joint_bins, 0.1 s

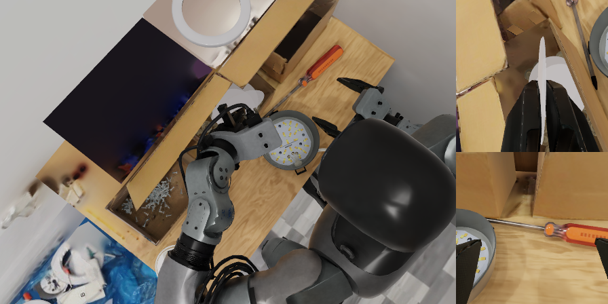R joints 47 -15 12 -45 5 0 6, 161 -142 65, 93 16 -34, 16 -99 -2, 82. L joints -61 64 -44 -38 -19 32 -44, 252 1 136, 23 -73 -64, -80 23 -56, 4. Camera 133 164 1010, 11 -11 -99, -73 -69 0

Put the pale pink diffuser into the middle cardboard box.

128 128 128 128 128 128 128 255 129 127 128 130 129 126 128 0
